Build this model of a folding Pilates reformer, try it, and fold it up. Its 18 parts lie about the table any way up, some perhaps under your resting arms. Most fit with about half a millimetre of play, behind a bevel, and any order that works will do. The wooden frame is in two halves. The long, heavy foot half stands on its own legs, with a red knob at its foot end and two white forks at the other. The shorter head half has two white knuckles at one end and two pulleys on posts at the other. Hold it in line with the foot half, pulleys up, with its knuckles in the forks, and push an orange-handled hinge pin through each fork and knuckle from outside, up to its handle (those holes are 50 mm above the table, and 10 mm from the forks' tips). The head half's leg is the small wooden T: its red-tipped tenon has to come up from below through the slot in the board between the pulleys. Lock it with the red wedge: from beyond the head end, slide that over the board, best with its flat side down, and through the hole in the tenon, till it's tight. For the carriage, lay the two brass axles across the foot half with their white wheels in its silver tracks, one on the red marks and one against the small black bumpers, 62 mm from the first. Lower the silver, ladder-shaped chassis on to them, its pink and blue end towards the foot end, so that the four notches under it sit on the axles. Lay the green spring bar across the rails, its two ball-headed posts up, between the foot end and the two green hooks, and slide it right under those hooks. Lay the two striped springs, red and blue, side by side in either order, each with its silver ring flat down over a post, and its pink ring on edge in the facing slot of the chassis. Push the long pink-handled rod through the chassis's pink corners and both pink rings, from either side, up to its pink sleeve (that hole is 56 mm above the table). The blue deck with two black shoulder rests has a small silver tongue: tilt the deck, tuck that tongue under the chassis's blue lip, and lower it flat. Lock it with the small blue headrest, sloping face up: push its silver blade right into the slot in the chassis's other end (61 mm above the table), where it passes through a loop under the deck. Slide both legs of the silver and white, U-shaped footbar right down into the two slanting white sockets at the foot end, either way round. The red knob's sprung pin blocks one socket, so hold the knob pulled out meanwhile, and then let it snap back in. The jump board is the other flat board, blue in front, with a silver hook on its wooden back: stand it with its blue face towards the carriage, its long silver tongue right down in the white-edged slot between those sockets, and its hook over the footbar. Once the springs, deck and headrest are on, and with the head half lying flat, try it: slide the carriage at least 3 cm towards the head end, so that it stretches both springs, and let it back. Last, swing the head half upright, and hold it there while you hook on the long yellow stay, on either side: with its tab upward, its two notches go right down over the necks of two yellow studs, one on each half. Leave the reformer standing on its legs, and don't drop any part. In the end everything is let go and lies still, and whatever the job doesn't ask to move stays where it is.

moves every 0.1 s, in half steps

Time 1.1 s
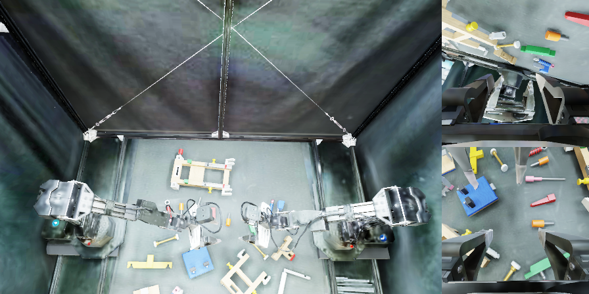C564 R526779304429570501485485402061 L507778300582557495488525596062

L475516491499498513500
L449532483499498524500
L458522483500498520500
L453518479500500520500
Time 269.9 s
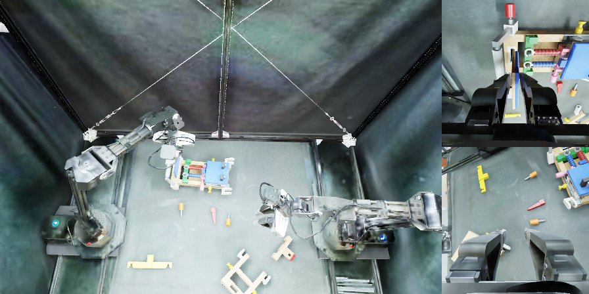C564 R536753308428569500475473407025 L464772373499596473600499492011

L494520503
L493518501
L493512501
L493506501
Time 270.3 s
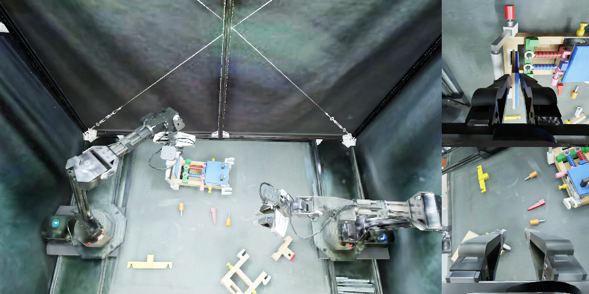C564 R536753308428569500475473407025 L464774373499596473600499492011

L493504501
L493504501
L493504501
L496502501
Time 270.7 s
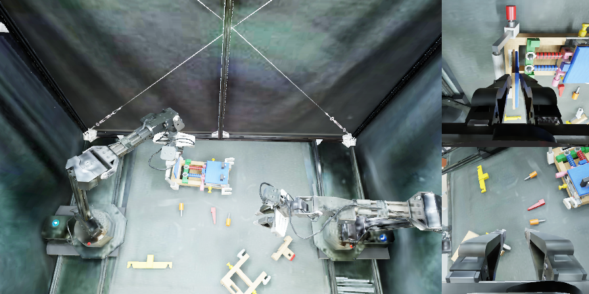C564 R536753308428569500475473407025 L463775373498596474600499492011

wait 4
L499496501
hold
L500496500
L501492501501500501490
L499490501
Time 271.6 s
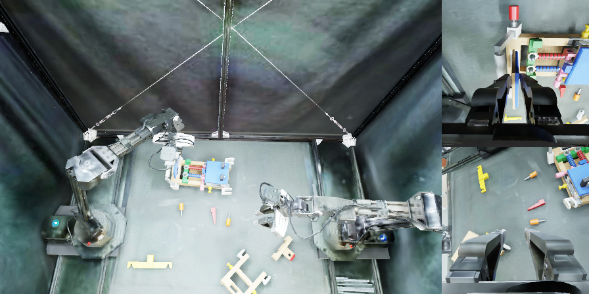C564 R536753308428569500475473407025 L462775373497596473600501493011

L503488503
L504490504
L506492503
L506496503
L504498501
L504502501
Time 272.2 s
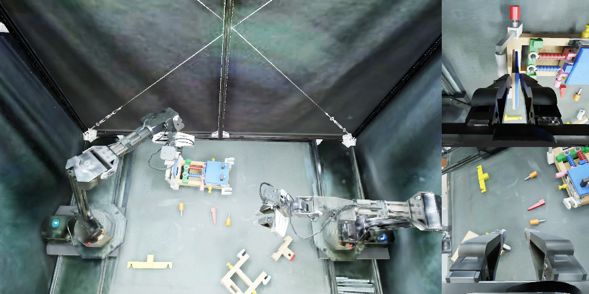C564 R536753308428569500475473407025 L462775373497596474600501493011

L504504501
L503506500
L501508499
L501514499
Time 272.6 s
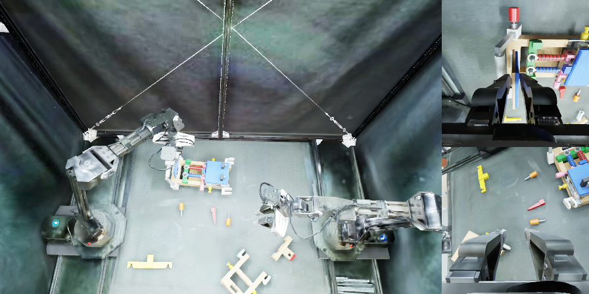C564 R536753308428569500475473407025 L463776373498597474600501493011

L501514499
L501518499
L501518499
L501520499
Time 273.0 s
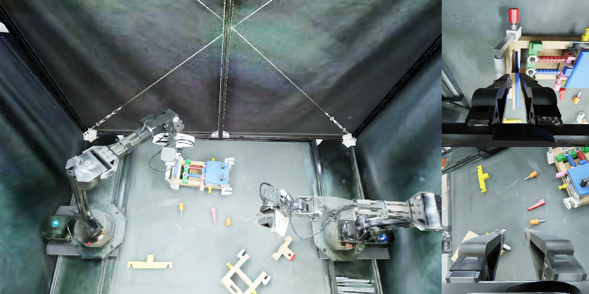C564 R536753308428569500475473407025 L463777374498597475600500493011

L500522497
L501520499
L500500500500500500490
L500500500
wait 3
L503502500
L501506501
L503510500
L500512500
L500514500
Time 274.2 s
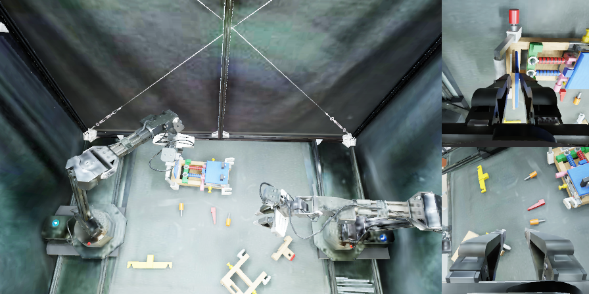C564 R536753308428569500475473407025 L463778374498597475600500493011

L500516500
L499520499
L500520500
L501520499
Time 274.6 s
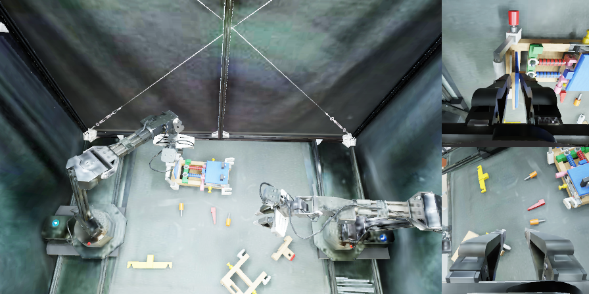C564 R536753308428569500475473407025 L463779374499597476600500493011

L500518497
L500520497
L500522497
L500522497
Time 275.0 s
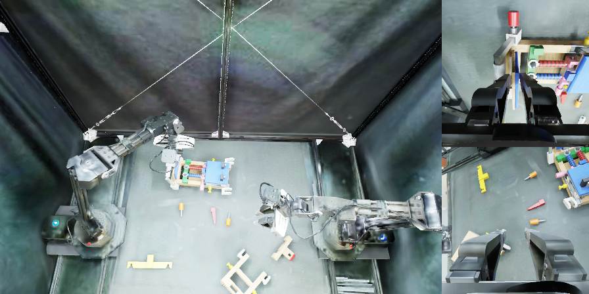C564 R536753308428569500475473407025 L463781374499597476600500493011

L499516499
L499514499
L500514497
L500512497
L500514500
L500500500500500500490
L500500500
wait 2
L499502501500500500514
L500502500500500500508
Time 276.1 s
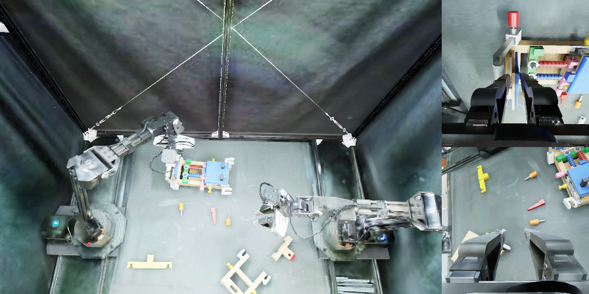C564 R536753308428569500475473407025 L463781374499597476600499494015

L500502500500500500505
hold
hold
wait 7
R506518483506488492500 L499490501
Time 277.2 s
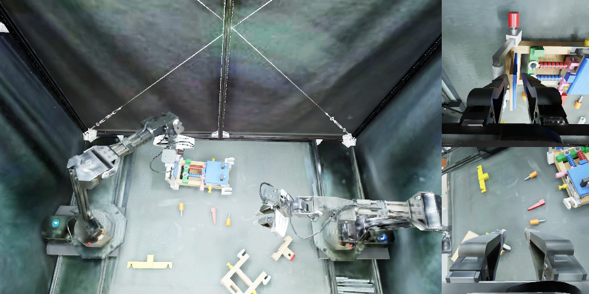C564 R536753307428570500475474407025 L463781374499597476600500494018

R511536466514476486500 L499480504
R518550453520468480500 L501462507
R523556449521464479500 L503444514
R527554453521464479527 L503438517
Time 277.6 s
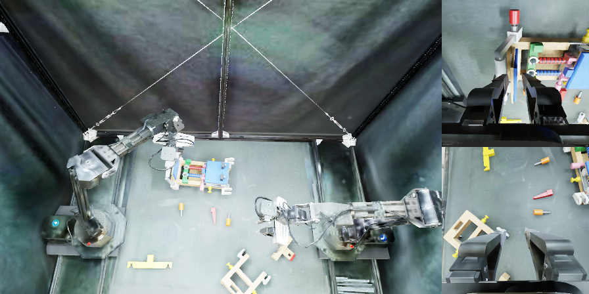C564 R538761300436577495490486402030 L463776374498597474600501493018

R530552456523464480527 L501440518
R531552458523464480516 L503458514
R534552460523464480500 L501474510
R537550463524464482500 L504482507
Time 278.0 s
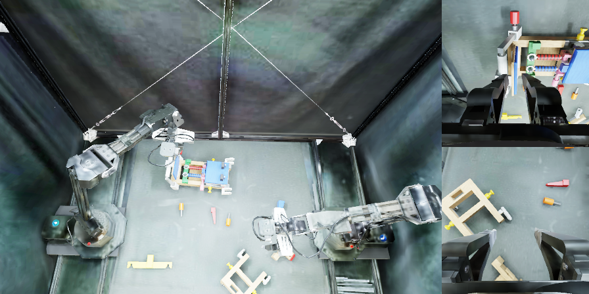C564 R543769293446584494510499401052 L463772376497597474600501493018

R537548466524464482500 L503486506
R537546469524464482500 L503486506
R538544470523464483500 L503486506
R540542475523464483500 L501488504
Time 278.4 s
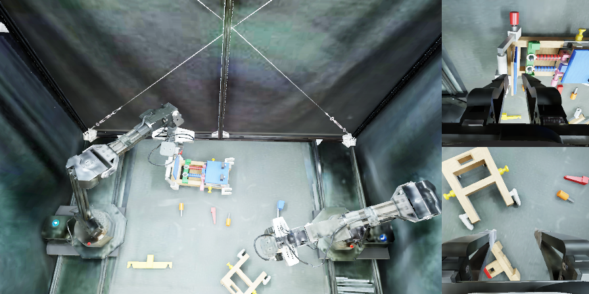C564 R549776287455589495532510406052 L463771376498597475600500493018

R540542477524462484500 L501492504
R540540480524462484500 L500494503
R541538482524464484500
R541536484524464484500
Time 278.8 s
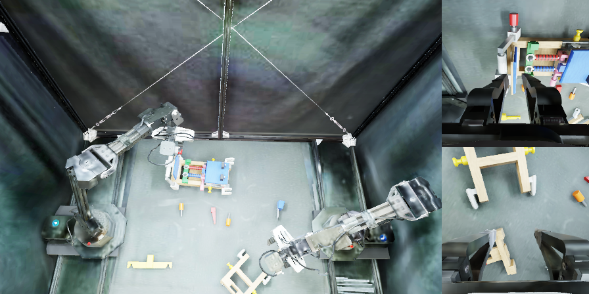C564 R555782284463593499553519417052 L463770376499597476600500493018

R541534487525462486500
R541532490524462487500
R540532492524462487500
R540530494525464486500
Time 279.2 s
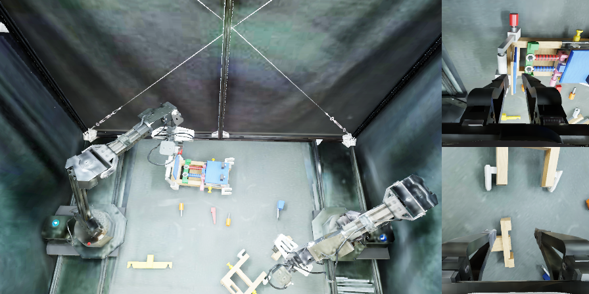C564 R561787281470595504571525434052 L463770376499597476600499493018

R538528496525464489500
R537526497525462489500
R537526500525460489500
R534524503525462489500
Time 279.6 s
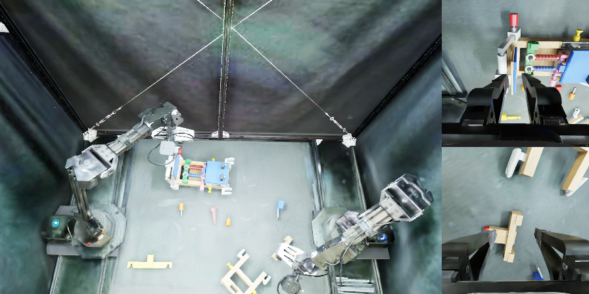C564 R566791280473596511585529456052 L463770376499597476600499493018

R534522503527462490500
R533520507527464490500
R531520506527462490500
R528518509527462490500
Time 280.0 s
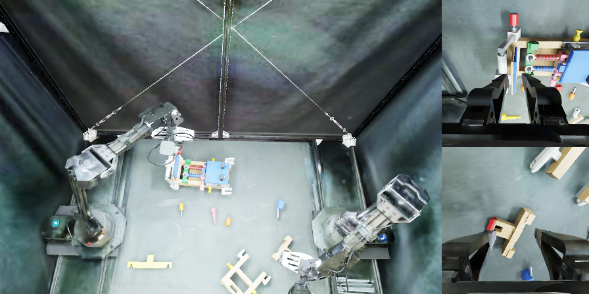C564 R570794280475595519594529480052 L463770376499597476600500493018

R528516509528462492500
R527514510528462492500
R525514511528462492500
R523510511527462493500
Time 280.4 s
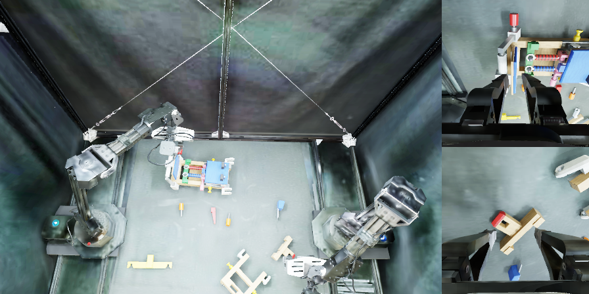C564 R574796280473592527596526506052 L463770376499597476600500493018

R521508513528462494500
R518508513528462494500
R517508511528462494500
R516506513530462496500
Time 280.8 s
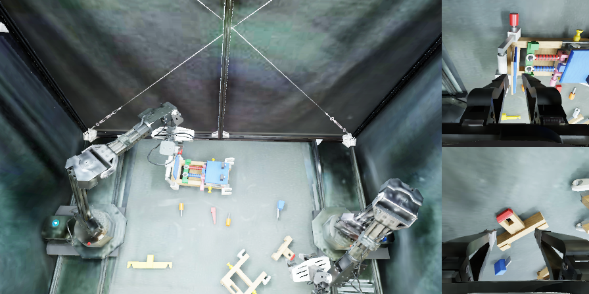C564 R576797280468589534593521531052 L463770376499597476600500493018

R516504513528462497500
R513502513528462497500
R510500513530462499500
R508500511530462499500
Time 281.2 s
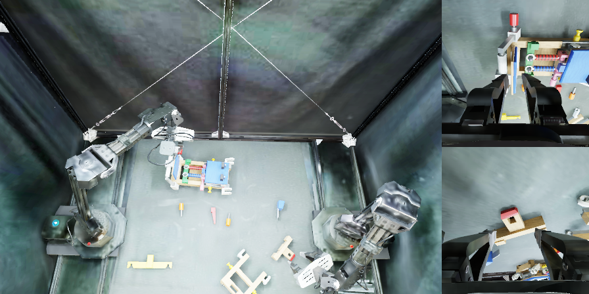C564 R578797281461584539583514554052 L463770376499597476600500493018

R508500511530462499500
R503498511530462499500
R501500513531462500500
R499506516523474500500
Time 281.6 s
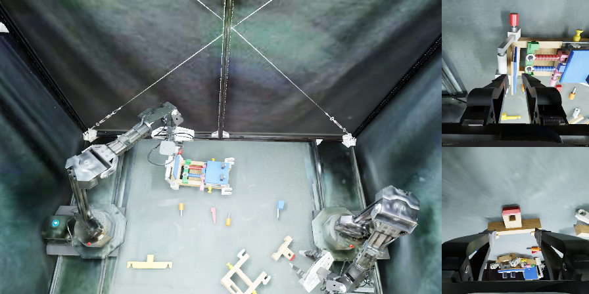C564 R578797281453578541570505572052 L463770376499597476600500493018

R496510518514486500500
R494512520508492500500
R493510518507496501500
R492512520507498501500
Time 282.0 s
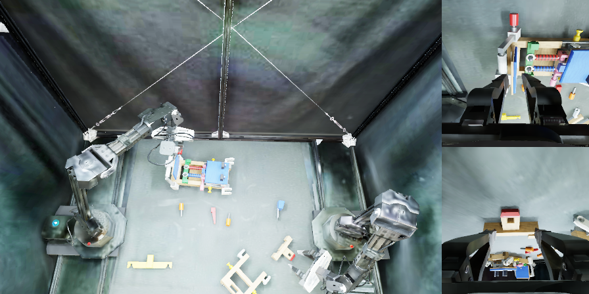C564 R577799281450577540565503576052 L463770376499597476600500493018

R493510521
R497506520
R500502520
R500500517
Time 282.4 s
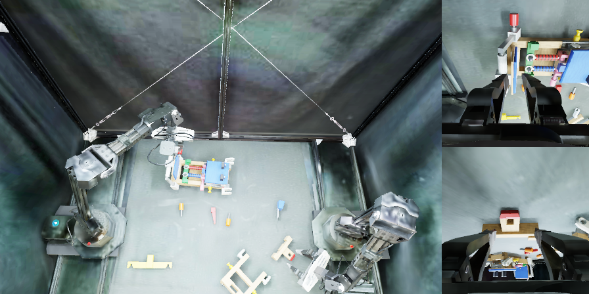C564 R576800281449576541565502576052 L463770376499597476600500493018

R500500517
R501500516
R501500516
R501500513
R500498508
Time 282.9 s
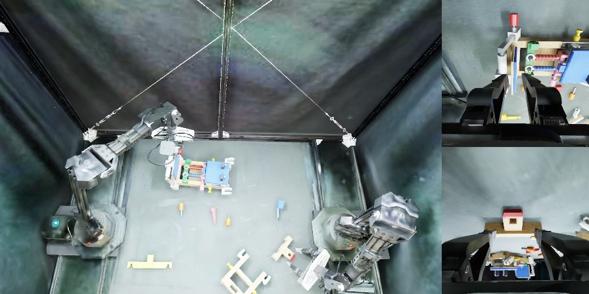C564 R577800283450576542565501576052 L463770376499597476600500493018

R500498506
hold
hold
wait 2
R492514508
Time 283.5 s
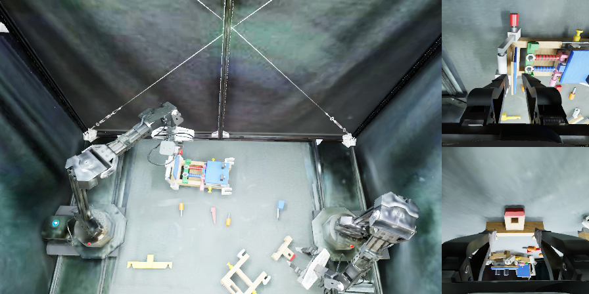C564 R576801284450575543565501576052 L463770376499597476600499493018

R483528514
R480532517
R484530516
R490522510
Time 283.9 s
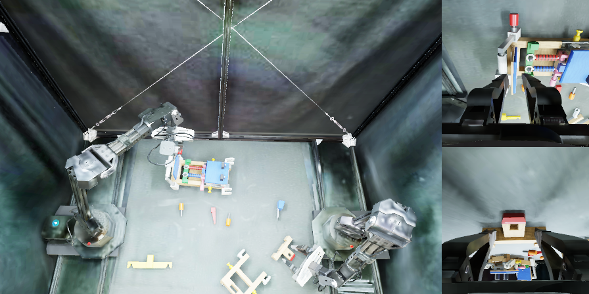C564 R573805286449575542566501576052 L463770376499597476600499493018

R494514506
R497508503
R500506503
R503504503
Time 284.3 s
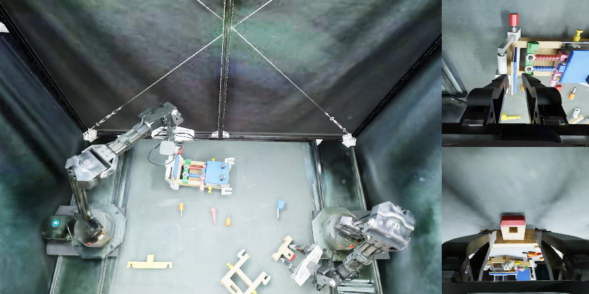C564 R572806287449575542565501576052 L463770376499597476600499493018

R503502503
hold
R503504503
R501502501500500497465
R500502500500500497465
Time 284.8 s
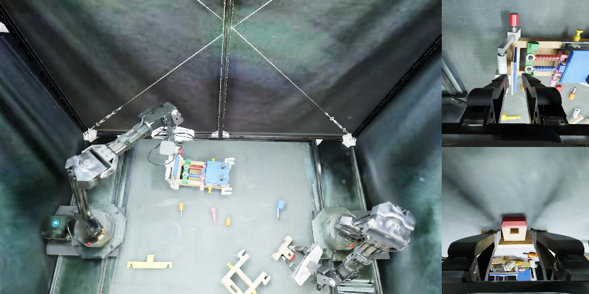C564 R573806287450575542565501576035 L463770376499597476600499493018

R500500500500500500477
R500500500500500500488
R500500500500498500488
R500500497500498500488
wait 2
R500492500
R499484499
